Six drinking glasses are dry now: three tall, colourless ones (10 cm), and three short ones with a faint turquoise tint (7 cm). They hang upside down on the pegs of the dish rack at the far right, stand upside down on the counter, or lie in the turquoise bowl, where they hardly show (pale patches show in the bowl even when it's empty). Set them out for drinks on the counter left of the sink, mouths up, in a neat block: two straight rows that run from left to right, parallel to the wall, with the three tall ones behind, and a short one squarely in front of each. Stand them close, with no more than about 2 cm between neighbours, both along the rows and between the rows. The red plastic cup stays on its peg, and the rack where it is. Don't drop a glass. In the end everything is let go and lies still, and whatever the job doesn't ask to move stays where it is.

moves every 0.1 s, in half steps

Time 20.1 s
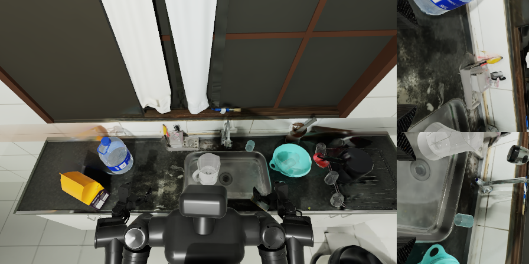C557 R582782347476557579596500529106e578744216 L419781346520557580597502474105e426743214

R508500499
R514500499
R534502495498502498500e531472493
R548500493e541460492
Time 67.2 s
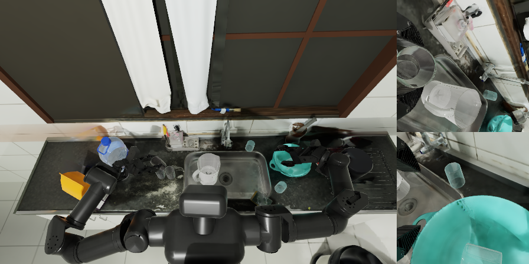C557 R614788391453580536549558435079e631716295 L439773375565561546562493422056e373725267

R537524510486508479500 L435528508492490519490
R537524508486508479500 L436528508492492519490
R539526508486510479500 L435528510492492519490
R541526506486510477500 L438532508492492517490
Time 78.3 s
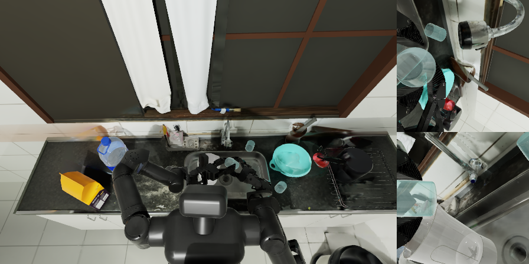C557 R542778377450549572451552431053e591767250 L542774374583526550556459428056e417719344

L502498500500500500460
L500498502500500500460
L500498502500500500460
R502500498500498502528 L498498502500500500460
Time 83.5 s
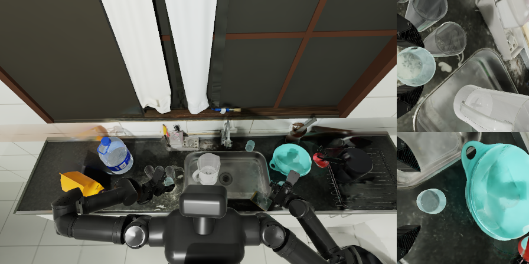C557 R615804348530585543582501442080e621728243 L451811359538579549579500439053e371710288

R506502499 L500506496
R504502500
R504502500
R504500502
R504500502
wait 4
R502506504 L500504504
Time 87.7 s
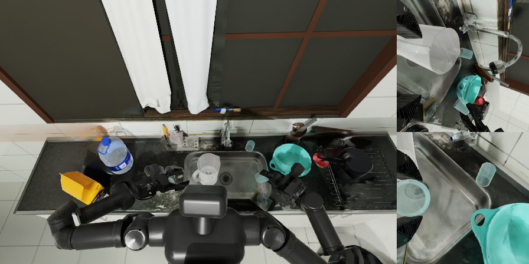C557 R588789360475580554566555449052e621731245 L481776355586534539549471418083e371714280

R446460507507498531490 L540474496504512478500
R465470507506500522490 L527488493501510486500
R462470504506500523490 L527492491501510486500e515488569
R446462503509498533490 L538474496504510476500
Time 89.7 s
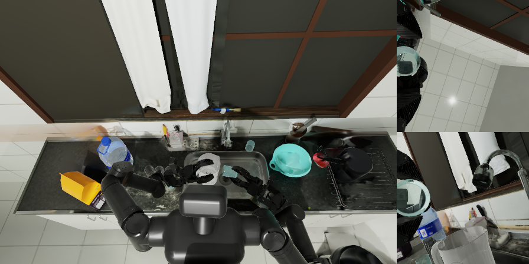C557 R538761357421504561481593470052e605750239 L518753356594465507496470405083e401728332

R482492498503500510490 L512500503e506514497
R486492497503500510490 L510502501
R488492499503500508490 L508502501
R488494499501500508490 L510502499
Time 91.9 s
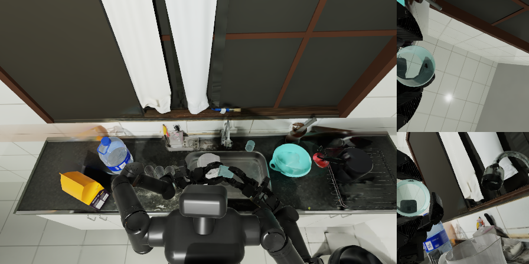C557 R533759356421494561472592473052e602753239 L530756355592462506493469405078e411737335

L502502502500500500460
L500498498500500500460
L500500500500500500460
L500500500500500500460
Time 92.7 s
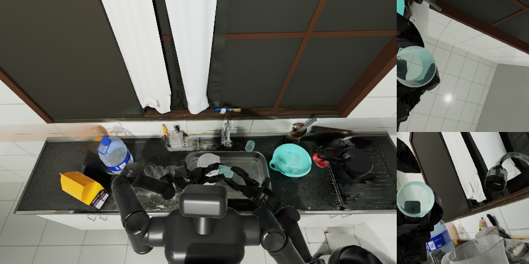C557 R534759353420493560471592473078e603751238 L529756355592461506494469405055e410736334

R544512478 L464496503500500504490
R552514477500502496500 L454498502499498508490
R552522493501502486500 L440502506498496516490
R545526510500502480500 L436506502496496520490
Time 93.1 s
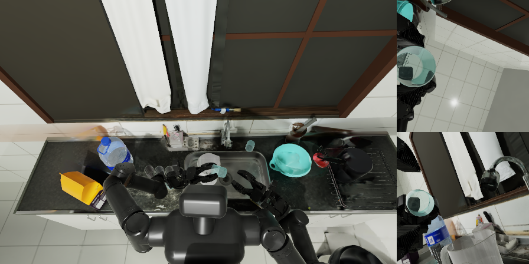C557 R543761350420497560476593473079e605747236 L519757356595469509498467406055e401730331

R537528527501500472500 L430506505496496522490e423442455
R532532539503498468500 L430508503496496524490e425442447
R531528547507500465500 L428508505497492526490
R531528549507500465500 L428508503499492526490
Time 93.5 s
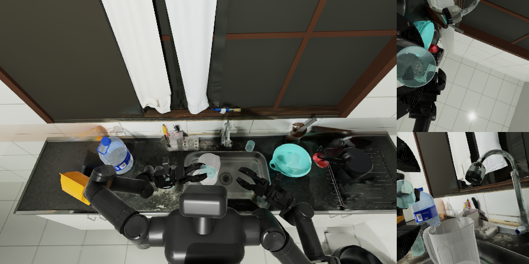C557 R548768357420514559499597475079e611746242 L505761357598488513508464407055e386718320

R529526549505500467500 L428510503499494526490
R531526549505500467500 L430510505499492528490
R531528549505500467500 L432510505499492528490
R531528549505500467500 L432510505499490530490
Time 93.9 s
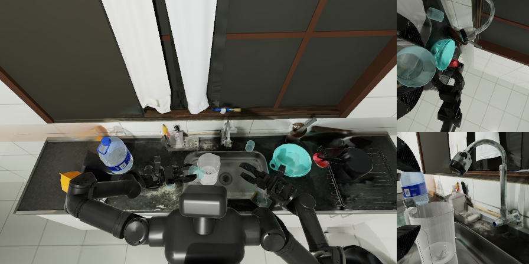C557 R553774366425530559522595479079e616745250 L491765357598510518521465409055e376709304

R529526549505498467500 L432512507501490530490
R527526548505498467500 L433510509503488530490
R529526547507500467500 L433514509503488532490
R527528548505500467500 L436512508503486532490
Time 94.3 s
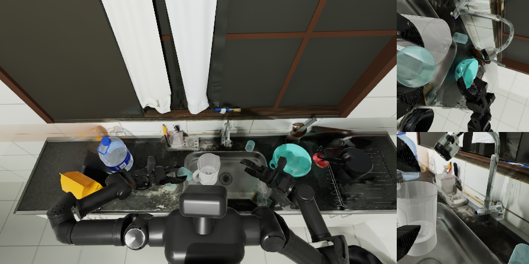C557 R558779375433545559544588482079e621743259 L476771357591534526536471411055e371712281

R527528548505500467500e525478548 L437512512505486534490
R527526548505498467500 L437516512505484534490
R527528546505498467500 L437520510505484534490
R529526547505498467500 L440526504503484532490
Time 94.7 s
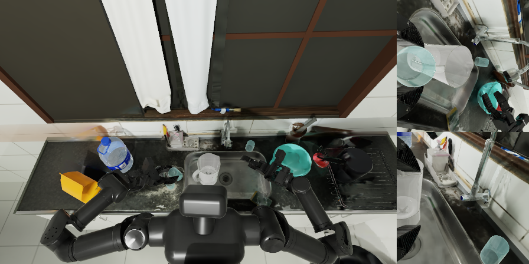C557 R563785383445558560564576486079e625739268 L463777359576554536551484416055e372718267

R527526548505498467500 L440528502501484530490
R527526548505500467500 L440530502501484530490
R527526546505500467500 L438530502499484526490
R527526546505498467500 L440530500498484522490
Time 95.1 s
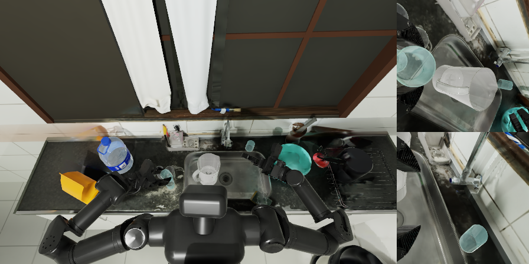C557 R568791391457567561579561489079e627736276 L452783359561567542562493422055e373719262

R527526550505498467500 L436530500496486520490
R527524550505500469500 L438528498494488519490
R525524550505500469500 L438530500493490515490
R523524548505498469500 L442534500493490511490
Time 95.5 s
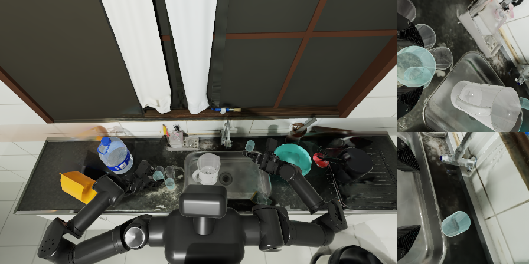C557 R574797401475574563592538492079e626737287 L438790359547577544569499428055e373718261

R521524548505498469500 L458546498495494507490
R523522548505498469500 L472554499496496504490
R518520544505498471500 L489562495
R516516539504500478500 L498556496
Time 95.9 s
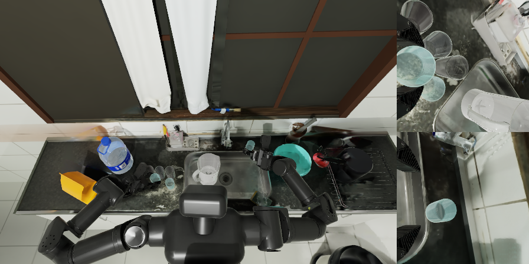C557 R579802409491575565598517495079e622742295 L433800360543579544571500430055e373718262

R511514529502500484500 L499548494e499506510
R508510519503500490500 L500530496e500508504
R508508515501500492500 L500522500
R508508515501500490500 L500518502
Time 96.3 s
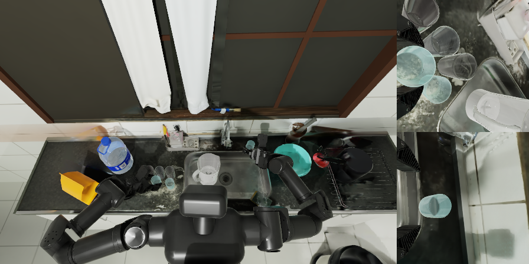C557 R580804413497575566600508496079e620744298 L433806359543579544571499430055e372718264

R508506515501502492500 L500522500
R505506512501502494500 L500518500
R507506511501500494500 L500514500
R505506510 L500510502
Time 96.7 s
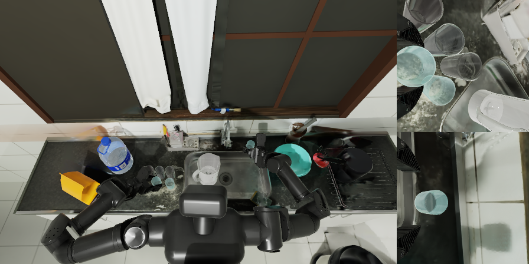C557 R582805415501575567600503496079e618745300 L433809359543579543571499430055e372718265

R503504508500500498500 L500506502
R503504506502502496500 L500506502
R505504508 L500508502
R503504508500500496500 L500510502
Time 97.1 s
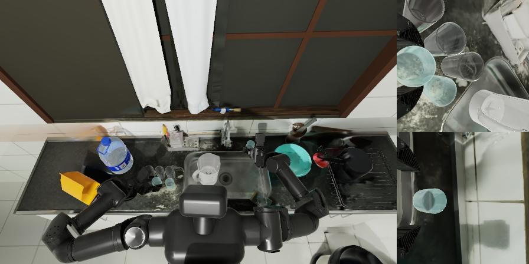C557 R582806416503574567600500496079e617746301 L433811359543579543571499430055e372718266

R503502506 L500506500
R500500504
hold
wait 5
R503504506 L502506502
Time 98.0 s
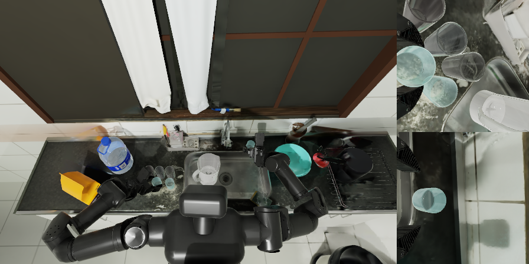C557 R582807417503574567600499496079e617746302 L433812359543579544571500430055e372718267

R503510512 L504510504
R502524522 L505522508498500502490
R501534532 L507528509
R502542538 L507530507496500500490
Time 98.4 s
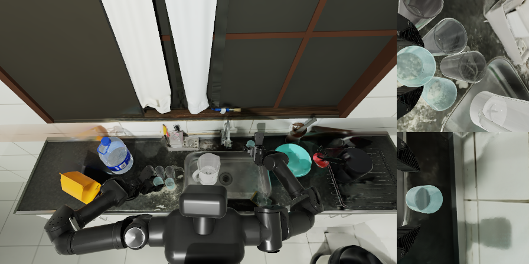C557 R583812422504574567600499496079e614748305 L435816361543579543572499430055e371716274

R504544542 L504532504
R503540536 L500522502
R503534530 L498516498
R500522520 L498508498498500502514
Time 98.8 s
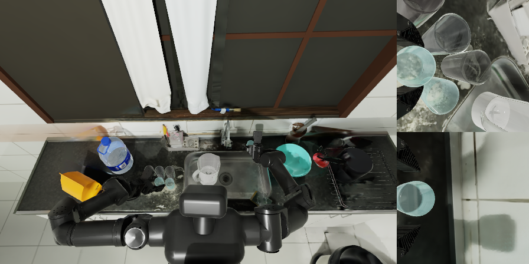C557 R584819428504574567600499496079e609751310 L435819361543579543572499430055e371713280

R499514512 L498504498498500502511
R499504506502500502460 L500488498498500500510
R500502502500500502460 L500472500
R500502498500500500460 L501444506
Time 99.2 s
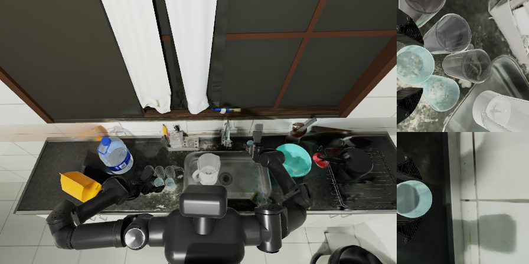C557 R584820430503574567600500495052e608751311 L435816360543581541571498430065e371714277

R502502500500500500460 L503428508
R500500500500500500460 L503436510
R500490498500500500460 L511438511505502493500
R500478498500500500460 L517432508503502488500
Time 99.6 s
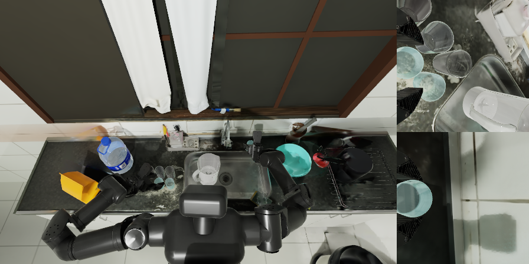C557 R583820429503574567600500495051e608751311 L437804361546579541571496429065e372718268

R500480502 L511452509503500492500
R498464496500500504490 L517464512505500487500
R491448487499500508490 L531468507504502480500
R484438477501500512490 L535464513506502475500
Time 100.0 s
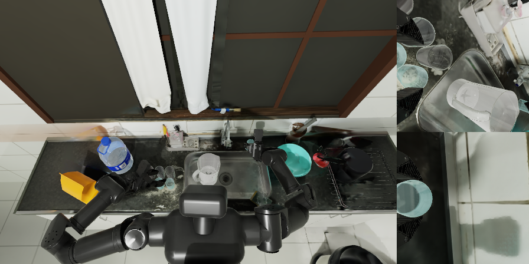C557 R582812427500575566600504495051e610749309 L442795363555571543569490428065e372720265

R475444466500498518490 L535468513503502474500
R467454455498498522490 L535470511503502474518
R469456455498498522490e518504460 L535470511504502476518
R467462451498498522490e514506458 L535470509504502476515
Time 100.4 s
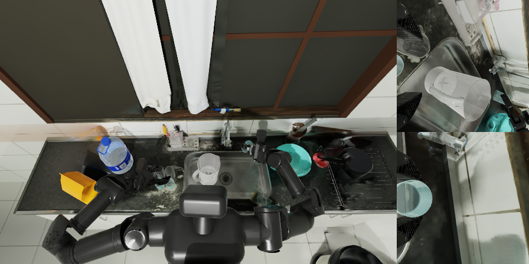C557 R574803418487575565598520497051e615748303 L450788365568558545565480426080e373721265

R467462451496500524490 L537470510504502476506
R467464449495500527490 L537470510503502474500
R469464451497500526490 L537472508503502474500
R469466449495500527490 L535474509504502476500
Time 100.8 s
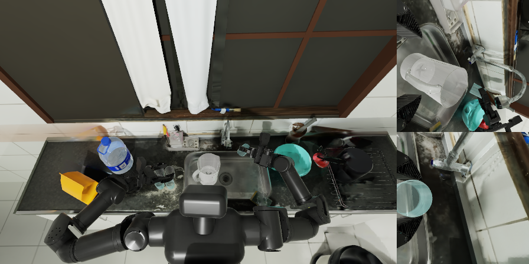C557 R567796408472573562592539496051e618748295 L458781367579542545559471425083e373722267

R465468445493500529490 L537472508504504476500
R467468447493502529490 L537470510504504476500
R467470447493502529490 L537472510504504476500
R465472447493502531490 L537474508504504476500e503514528
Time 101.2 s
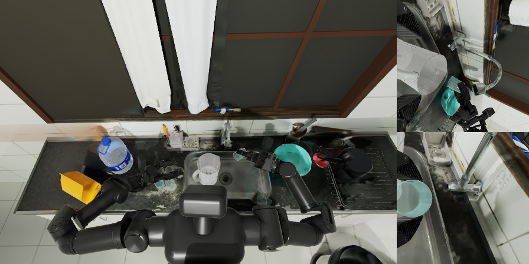C557 R559790397457569558582557492051e620747286 L466774369586525544551463422083e372722274

R463472447491502533490 L537474508504502476500e513548505
R461474446489502535490 L539468512503502474500
R459472448487502535490 L539464512505502473500
R459474452487502535490 L538466514506502475500
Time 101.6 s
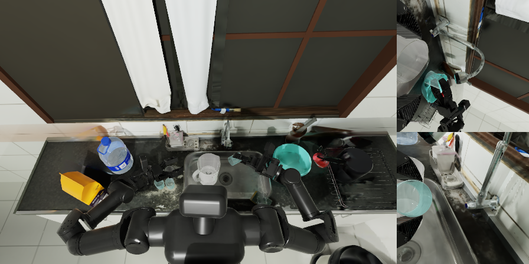C557 R550784387441561553565575486051e620748278 L474767371590507543542457420083e376734273

R458472456487504535490e482522462 L537468512504502476500
R456474458486504538490e478524464 L537468512503502474500
R454472460486504538490 L537468510505504473500
R453470468484506538490 L537468512506504475500
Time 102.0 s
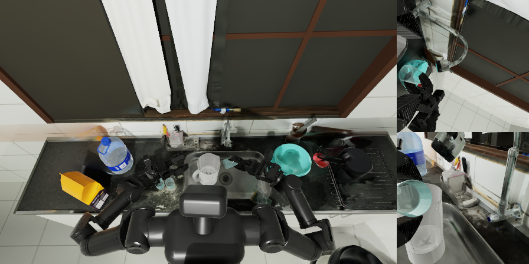C557 R541779379428549550542587476051e616753271 L482760373590489541532453417083e383747274

R449468471484506538490 L538468514504502476500
R446468477483506536490 L539468512503502474500e551562507
R442466482483506536490 L539470510503502474500e555560507
R437460490483506536490 L539478510504502480500
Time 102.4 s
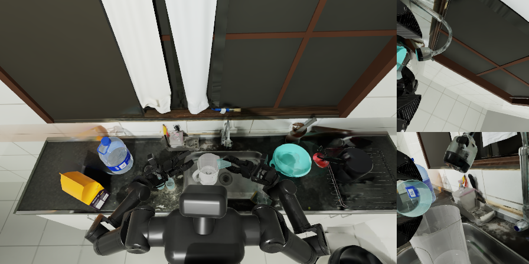C557 R531772375420535549517591463051e611757267 L490753375587472539522451416083e393758275

R435458496483508536490 L539484508502502484500
R458470500490504521490 L525492506501502490500
R462472504492502517490 L520500502
R463468510492504517490 L520504504
